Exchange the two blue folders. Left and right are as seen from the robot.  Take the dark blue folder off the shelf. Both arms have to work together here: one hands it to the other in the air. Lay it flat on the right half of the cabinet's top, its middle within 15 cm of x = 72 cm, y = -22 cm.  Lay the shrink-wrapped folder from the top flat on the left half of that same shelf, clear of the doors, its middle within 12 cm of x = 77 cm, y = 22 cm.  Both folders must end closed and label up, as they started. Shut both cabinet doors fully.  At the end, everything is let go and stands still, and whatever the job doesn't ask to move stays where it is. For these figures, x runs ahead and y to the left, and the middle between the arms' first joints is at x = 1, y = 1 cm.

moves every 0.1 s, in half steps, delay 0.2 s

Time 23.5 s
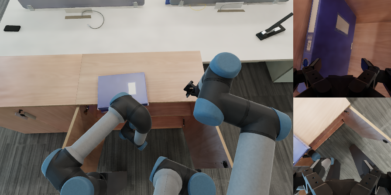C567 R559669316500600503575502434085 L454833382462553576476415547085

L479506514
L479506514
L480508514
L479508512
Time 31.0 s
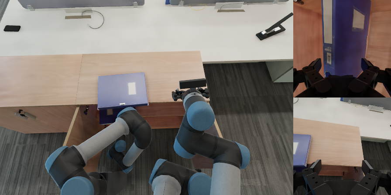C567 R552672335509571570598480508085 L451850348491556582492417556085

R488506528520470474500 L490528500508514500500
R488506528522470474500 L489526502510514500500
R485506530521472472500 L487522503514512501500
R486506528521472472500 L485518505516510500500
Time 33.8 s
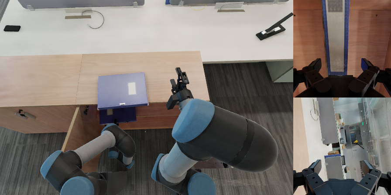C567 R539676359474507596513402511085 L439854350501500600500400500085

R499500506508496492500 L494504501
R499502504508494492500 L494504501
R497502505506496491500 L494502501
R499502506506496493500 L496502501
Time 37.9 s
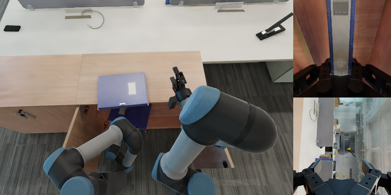C567 R537677361467500595500400500085 L467832340540502591505400500034

L606424448492546508490
L602426445492544510490
L595428439491544512490
L592428434491544512490
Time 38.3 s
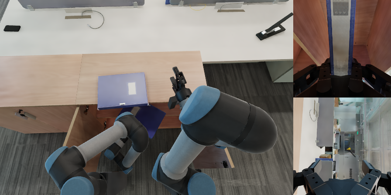C567 R537677361467500595500400500085 L486818331564509576511401503034

L581430432491544514490
L575434431490544516490
L565438426492542517490
L564438424494542517490
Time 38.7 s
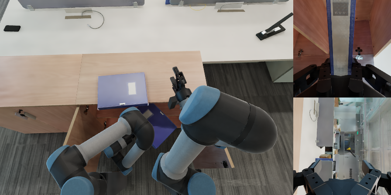C567 R537677361467500595500400500085 L500806318581520555521402504034

L560436421500542518490
L559434421506542520490
L553428426515540518490
L548422431523536517490
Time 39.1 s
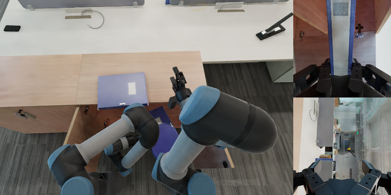C567 R537677361467500595500400500085 L510796306589529535531405500034

L532400456533526509490
L518382475540518503490
L501366506539506492490
L496364520535500489490
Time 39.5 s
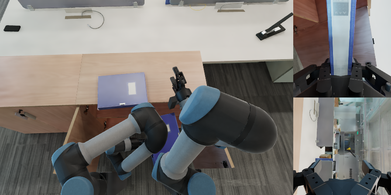C567 R537677361467500595500400500085 L517778295592532521537410475034

L490368543528490486490
L489374557522486484490
L478390579514480483490
L471402594508476483490
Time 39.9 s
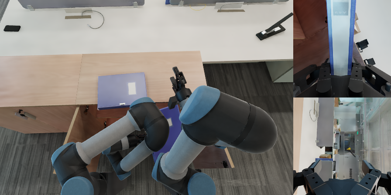C567 R537677361467500595500400500085 L516755301593521530532414460034

L463414604500474484490
L462418606494474482490
L458418607492478482490
L458418605492480482490
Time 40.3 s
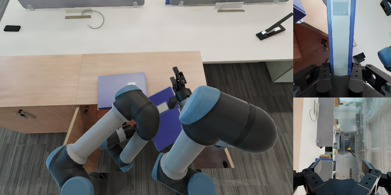C567 R537677361467500595500400500085 L510738319589511544529412463034

L454416605490482481490
L455418603490482481490
L452418604489484483490
L452418604491484486490
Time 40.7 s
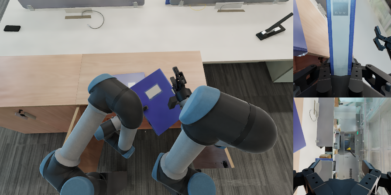C567 R537677361467500595500400500085 L502724337584504554522407472034

L450416604490486488490
L451416602490488488490
L451416602490490488490
L453416602490490488490
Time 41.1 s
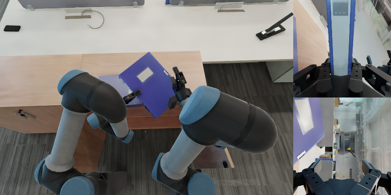C567 R537677361467500595500400500085 L493710356579501561517403480034

L457414603488492487490
L461412602488494487490
L480400592485502484490
L498388582485506482490
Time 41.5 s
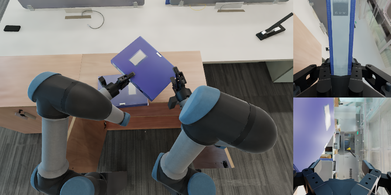C567 R537677361467500595500400500085 L485695374576500565510401489034

L523396552485510482490
L534412532489510485490
L526450510493508492490
L513474505
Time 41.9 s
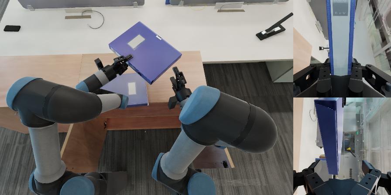C567 R537677361467500595500400500085 L486680385578499562501400497034

L502494500
L502494502
L500494502
L500496500
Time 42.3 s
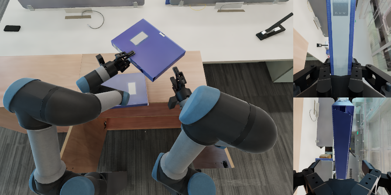C567 R537677361467500595500400500085 L488676386580498560499400499034

hold
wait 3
R494498509
R486496517500498500500
R480496524498496500500
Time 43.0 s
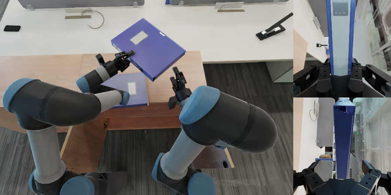C567 R537677362468500595500400500085 L488675386580498560499400499034

R484498517
R484498515
R484496515
R482498516
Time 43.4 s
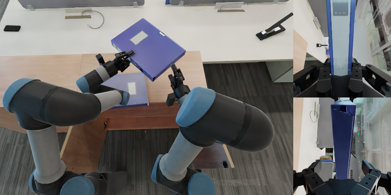C567 R535676365466501594500400501085 L488675386580498560499400499034

R482500515
R483500513
R485500513
R487500512
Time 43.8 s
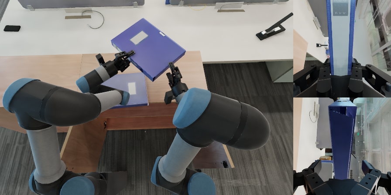C567 R532676368466501594500400501085 L488675386580498560499400499034

R487500512
R488500510
R490500506
R492502507
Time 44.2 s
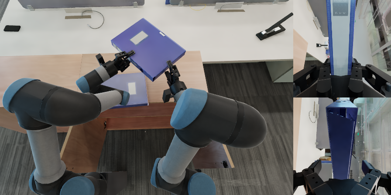C567 R530676370466501594500400501085 L488675386580498560499400499034

R492500507
R490500508
R490500506
R493500505
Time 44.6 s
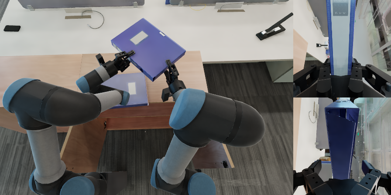C567 R529676371466501594500400501085 L488675386580498560499400499034

R493500505
R493500505
R493500505
R493502503
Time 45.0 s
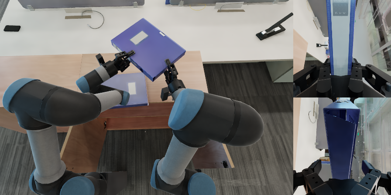C567 R528676372466501594500400501085 L488675386580498560499400499034

R493502503
R493502505
R493500505
R493500505
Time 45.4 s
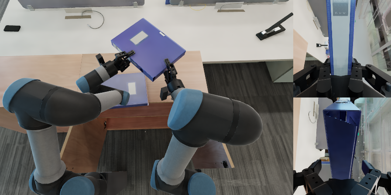C567 R527676372466501594500400501085 L488675386580498560499400499034

R493500505
R493500505
R493502503
R496502501
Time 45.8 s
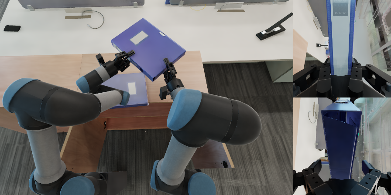C567 R527676373466501594500400501085 L488675386580498560499400499034

hold
hold
hold
R498500502500498500460
R498500502500498500460
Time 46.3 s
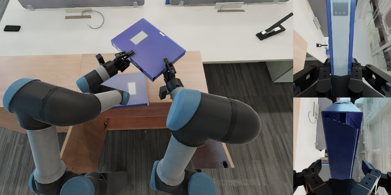C567 R526676373466501594500400501085 L488675386580498560499400499034

R500500500500498500460
R500500500500500500460
R500500500500500500460
R500500500500500500460
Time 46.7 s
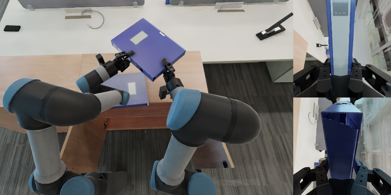C567 R526676374465501594500400501042 L488675386580498560499400499034

R500500500500500500467 L502500500500500500467
R500500500500500500467 L502500500500500500467
R500500500500500500467 L500500500500500500467
hold
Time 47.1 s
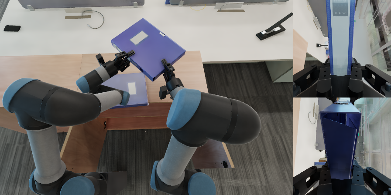C567 R526676374465501594500400501033 L488675386580498560499400499033

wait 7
L500500500500500500540
L500500500500500500540
L500500500500500500540
R500500500500500500465 L500500500500500500540
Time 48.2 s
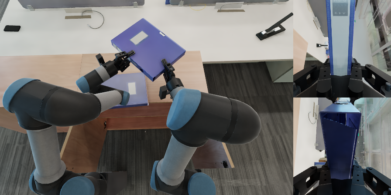C567 R526676374465501594500400501034 L488675386580498560499400499037

R500500500500500500466 L500500500500500500533
R500500500500500500466 L500500500500500500521
L500500500500500500509
hold
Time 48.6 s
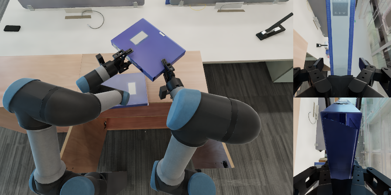C567 R526676374465501594500400501034 L488675386580498560499400499085

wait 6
L493502492
L485502484
L480504481
L483502486
L468482470
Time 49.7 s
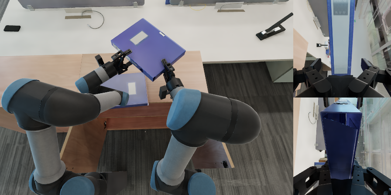C567 R526676374465501594500400501034 L487676383580498560499400499085

L449458452
L456464459
L479484483
hold
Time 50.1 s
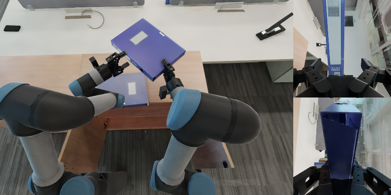C567 R526676374465501594500400501034 L481671378580498560499400499085

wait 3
R504508501
R515528505500506500490
R530558511500514500490
R544588514500522500490
R556614508500526500490
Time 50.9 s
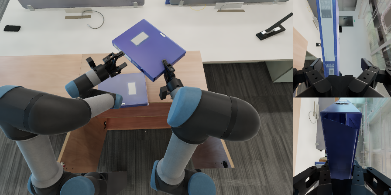C567 R528680374469501595500400501034 L480670377580498560499400498085

R562634497500530500490
R566646482500534498490
R567648464500536498490
R564646444500536500490
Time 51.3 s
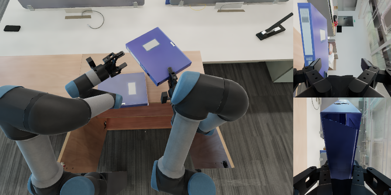C567 R538700375484501599500400501034 L480670377580498560499400499085

R559636427500534500490
R553624418500532500490
R546604414500530500490
R537584418500526500490
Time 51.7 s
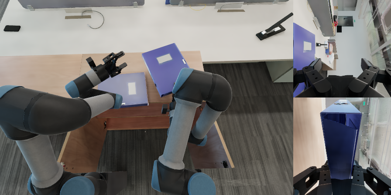C567 R550728362508502600500400502034 L480670377580498560499400499085

R525558432500520500490
R516534456500512500490
R506514481
R501502494
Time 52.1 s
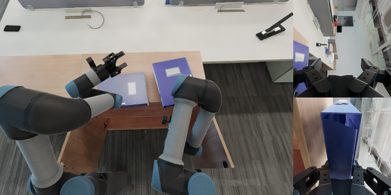C567 R555741350522502598500400502034 L480670377580498560499400499085

R500498500
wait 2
R500508500
R500516500
R500522500
R500512500
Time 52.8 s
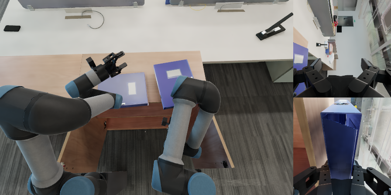C567 R556743349522502597500400502034 L480670377580498560499400499085

R500512500502498498490
R500512500
R500516500
R500514500
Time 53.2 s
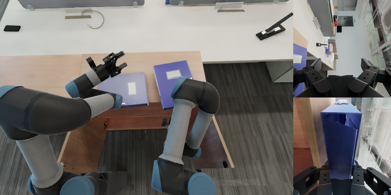C567 R556745349522501598500400501034 L480670377580498560499400499085

R500512500
R500512500
R500510500
R500510500
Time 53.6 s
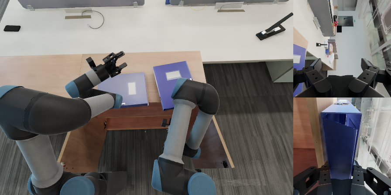C567 R556747349521501598500400501034 L480670377580498560499400499085

R500508500
R500506500
R500506500
R500506500
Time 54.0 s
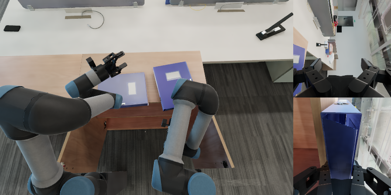C567 R556749349522501598500400501034 L480670377580498560499400499085

R500506500
R500506500
R500506500
R500506498
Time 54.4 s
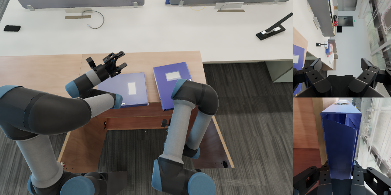C567 R556750349522501598500400501034 L480670377580498560499400499085

R500506498
R500506500
R500506500
R500506500
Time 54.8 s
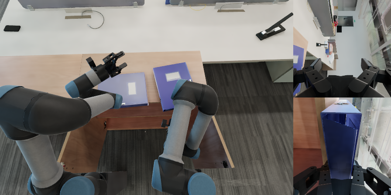C567 R556751349521501598500400501034 L480670377580498560499400499085

R500508500
R500506500
R500504500
hold
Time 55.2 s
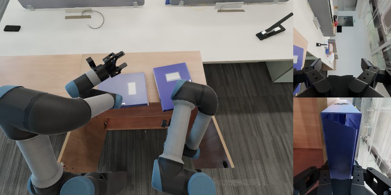C567 R556752349521501598500400501034 L480670377580498560499400499085

hold
hold
R500502500500500500540
R500502500500500500540
R500500500500500500540
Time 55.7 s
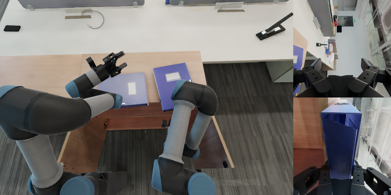C567 R556752349521501598500400501034 L480670377580498560499400499085

R500500500500500500540
R500500500500500500529
R500500500500500500516
hold
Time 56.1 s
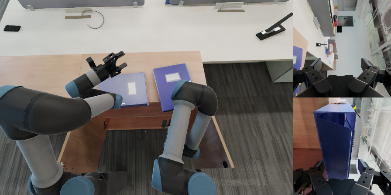C567 R556752349521501598500400501081 L480670377580498560499400499085

hold
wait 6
R503500488500504500500
R505500477
R506500475500506500500
